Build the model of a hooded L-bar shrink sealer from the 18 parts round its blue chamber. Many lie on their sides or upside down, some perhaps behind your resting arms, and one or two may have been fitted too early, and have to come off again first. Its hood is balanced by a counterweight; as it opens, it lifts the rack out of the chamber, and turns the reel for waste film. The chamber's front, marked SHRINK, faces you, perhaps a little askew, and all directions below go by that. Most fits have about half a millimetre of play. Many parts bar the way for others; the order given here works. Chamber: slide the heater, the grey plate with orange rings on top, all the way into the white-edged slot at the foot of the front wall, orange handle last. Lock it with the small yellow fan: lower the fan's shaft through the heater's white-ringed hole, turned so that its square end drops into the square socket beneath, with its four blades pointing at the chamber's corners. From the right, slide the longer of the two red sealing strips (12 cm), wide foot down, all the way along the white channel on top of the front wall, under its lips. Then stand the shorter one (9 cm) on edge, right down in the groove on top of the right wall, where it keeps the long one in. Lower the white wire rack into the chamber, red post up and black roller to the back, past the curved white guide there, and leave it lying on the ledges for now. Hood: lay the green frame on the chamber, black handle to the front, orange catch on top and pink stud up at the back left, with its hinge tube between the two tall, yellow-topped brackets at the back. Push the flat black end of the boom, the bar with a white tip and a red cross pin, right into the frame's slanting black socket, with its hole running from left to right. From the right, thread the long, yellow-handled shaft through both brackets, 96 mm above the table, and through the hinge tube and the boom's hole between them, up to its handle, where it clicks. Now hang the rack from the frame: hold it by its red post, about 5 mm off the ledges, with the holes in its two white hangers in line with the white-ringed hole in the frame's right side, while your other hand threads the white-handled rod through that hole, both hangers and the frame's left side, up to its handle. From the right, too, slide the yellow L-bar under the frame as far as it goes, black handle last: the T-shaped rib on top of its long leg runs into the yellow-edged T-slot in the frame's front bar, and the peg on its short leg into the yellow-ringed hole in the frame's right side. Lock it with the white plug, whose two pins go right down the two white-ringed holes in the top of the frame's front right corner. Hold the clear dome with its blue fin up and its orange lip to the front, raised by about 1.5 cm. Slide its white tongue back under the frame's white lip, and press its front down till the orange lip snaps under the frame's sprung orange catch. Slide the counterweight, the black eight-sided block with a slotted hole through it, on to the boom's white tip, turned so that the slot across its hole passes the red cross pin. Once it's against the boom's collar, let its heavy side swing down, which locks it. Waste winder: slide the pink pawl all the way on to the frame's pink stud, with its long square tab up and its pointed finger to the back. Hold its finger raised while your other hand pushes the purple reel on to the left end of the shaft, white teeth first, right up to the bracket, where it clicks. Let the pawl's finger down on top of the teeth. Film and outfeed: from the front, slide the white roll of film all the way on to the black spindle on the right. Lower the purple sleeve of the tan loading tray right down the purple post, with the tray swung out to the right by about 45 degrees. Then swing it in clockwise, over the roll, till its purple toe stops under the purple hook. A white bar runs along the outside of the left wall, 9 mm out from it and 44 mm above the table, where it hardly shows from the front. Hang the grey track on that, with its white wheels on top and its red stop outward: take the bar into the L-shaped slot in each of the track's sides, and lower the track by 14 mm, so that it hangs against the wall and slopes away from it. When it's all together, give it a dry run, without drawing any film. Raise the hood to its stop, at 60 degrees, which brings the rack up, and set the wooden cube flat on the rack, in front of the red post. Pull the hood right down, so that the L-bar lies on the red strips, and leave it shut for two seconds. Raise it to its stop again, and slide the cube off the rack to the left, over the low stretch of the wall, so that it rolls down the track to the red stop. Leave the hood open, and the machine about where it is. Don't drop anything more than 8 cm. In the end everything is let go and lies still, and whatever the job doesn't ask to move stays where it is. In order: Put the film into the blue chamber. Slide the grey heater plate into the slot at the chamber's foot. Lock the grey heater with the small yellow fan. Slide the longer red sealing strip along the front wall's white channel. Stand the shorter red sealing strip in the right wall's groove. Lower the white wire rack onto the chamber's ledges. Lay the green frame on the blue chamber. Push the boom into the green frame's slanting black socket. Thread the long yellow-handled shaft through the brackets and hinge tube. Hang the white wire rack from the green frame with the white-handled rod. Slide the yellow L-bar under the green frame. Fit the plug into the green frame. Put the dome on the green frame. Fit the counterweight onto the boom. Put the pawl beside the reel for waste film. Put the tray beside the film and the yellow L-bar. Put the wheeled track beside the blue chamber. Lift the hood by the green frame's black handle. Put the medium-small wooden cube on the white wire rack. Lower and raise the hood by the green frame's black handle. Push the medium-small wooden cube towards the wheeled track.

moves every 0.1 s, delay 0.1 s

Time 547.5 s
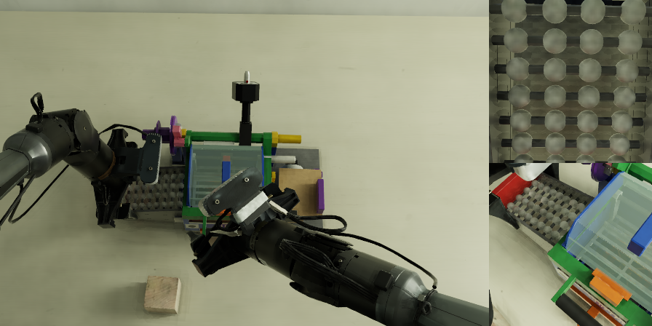C565 R500671309453574547577508564098 L462705328526596500499500400087

L500500500500500500512
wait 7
R501502499501498497500 L498494500
R502504499502496494500 L496488501
R503506498505491489500 L492474501501499500500
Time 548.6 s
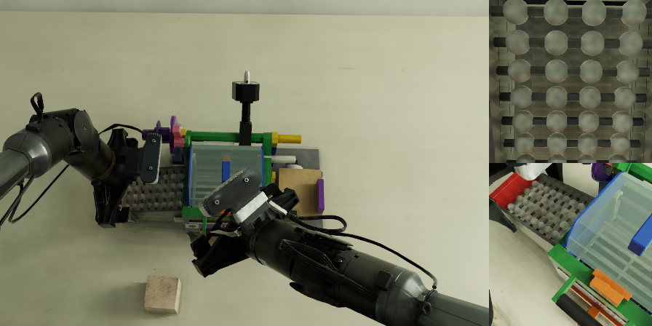C565 R500671308453575547576507565098 L462704329527596501499501400094

R505508497507488485500 L490462499502498501500
R504506498505490488500 L490468498
R504506498505489487491 L493468495504494501500
R505506498506488486491 L495466492507490501500
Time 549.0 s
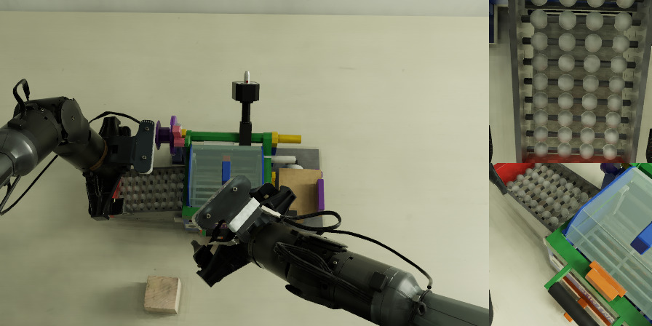C565 R501674308458578546566491575093 L461692329527596506504505400094

R505507496506486484480 L496461488510485499500
R505508495506485483484 L497461486512483498500
R506507496506483482477 L499464485513482497500
R506507495506483483484 L499465485514482496500
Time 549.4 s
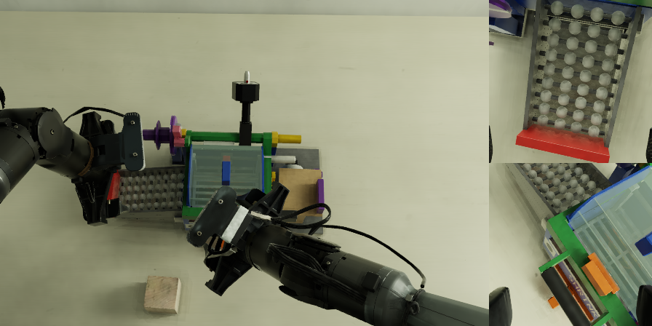C565 R501675307463581545551477583068 L460681325527594521521516404094

R506507495506483483477 L498467485514482494500
R506508494505484483483 L497467484514482492500
R506507495505483483476 L497469484513483490500
R507507495505483483484 L497470483513483489500
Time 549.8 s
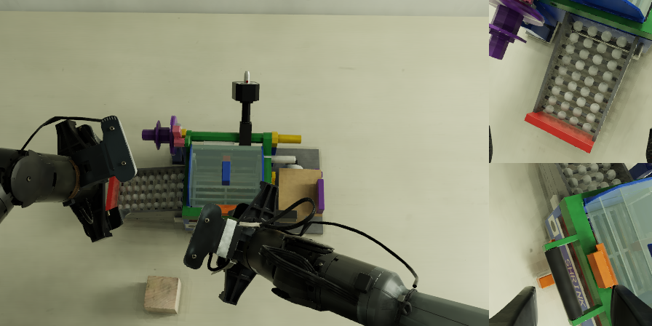C565 R503678305470585543525463589033 L460668319529586543545527415094

R507506495504482483488 L497472483513484487500
R507506495504483483495 L496473483513485486500
R505504496502488488500 L496474483513486485500
R503502497501494493500 L496475482512487484500
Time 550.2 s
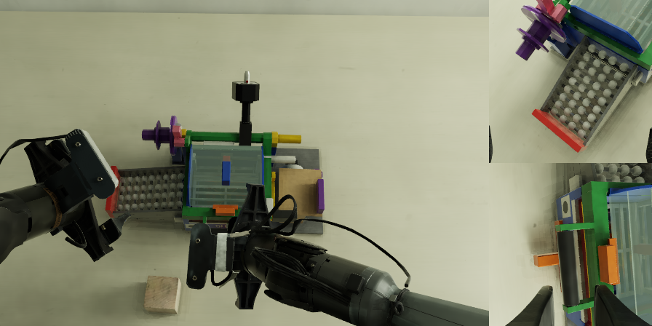C565 R504679304475587542504457590026 L459660314533575557561529426094

R502501499500499497500 L495476482512488483500
L495477482511489482500
L495479482511490481500
L495480482510491481500
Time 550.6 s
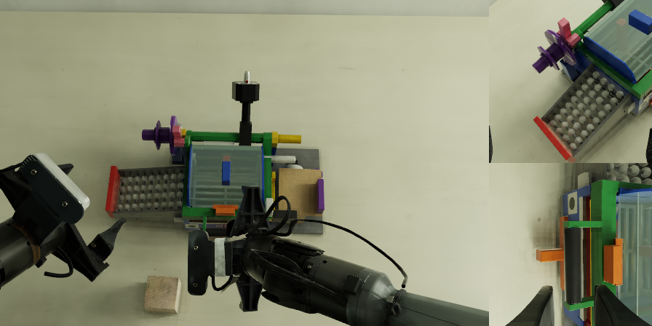C565 R504679303476588542502457590026 L458652308539560570575523438094

L496487489507494487500
L497488490506495487505
L498489490506496487505
L497490489506496487500
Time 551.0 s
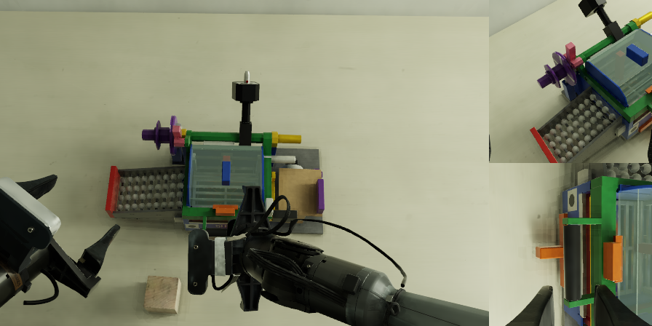C565 R504679303477588542502457590026 L457648303543548576582515444098

L497492493505496490500
L497493495504497491500
L497493495504497491500
L497493494504498491500
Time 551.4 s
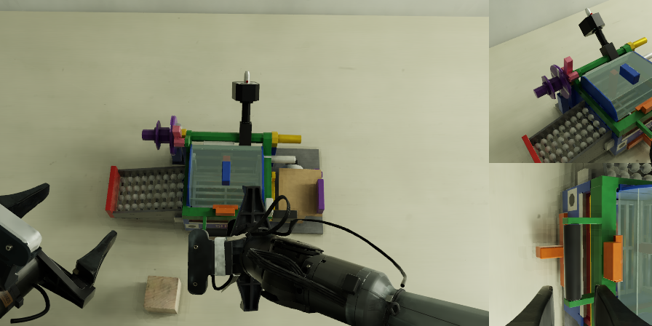C565 R504679303477588542502457590026 L456646300546540579585506447098

L497493494504498491500
L497493494504498491500
L497495496504499494500
L497497499503499497500
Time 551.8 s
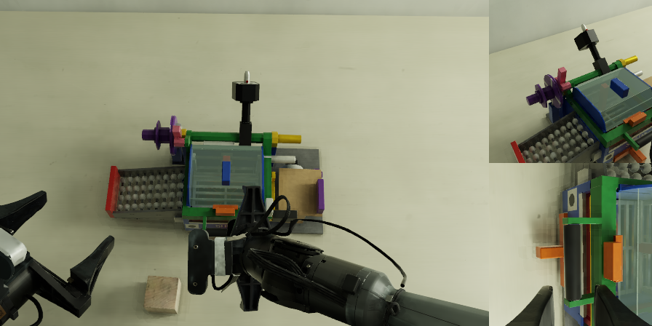C565 R504679303477588542502457590026 L456644298548534581586500449098

L497498501
L497498501
L497499501
L498499501
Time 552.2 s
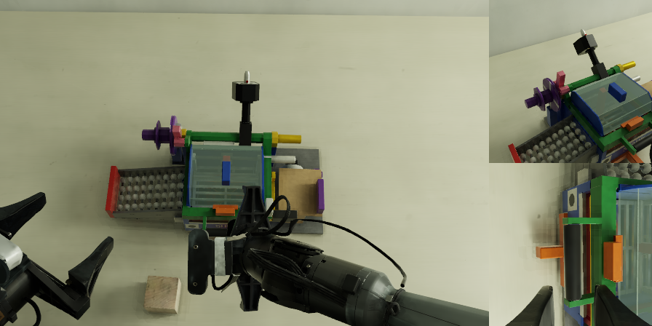C565 R504679303477588542502457590026 L456644298548533581586500449098

hold
hold
hold
hold
